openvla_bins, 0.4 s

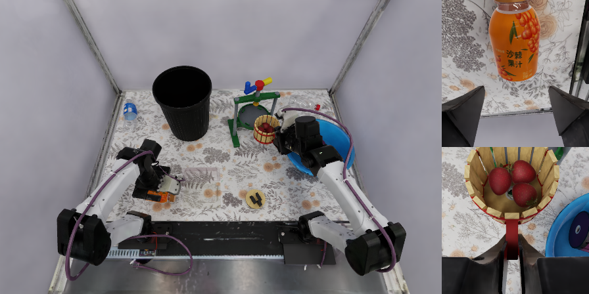R 207 -21 880, -36 -32 88, 89 -39 22, 12. L -278 154 912, 5 52 85, -19 84 -50, 80. Camera 961, -1 -51 -86

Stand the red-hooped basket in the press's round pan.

125 125 140 129 129 128 0 128 128 128 128 128 128 234
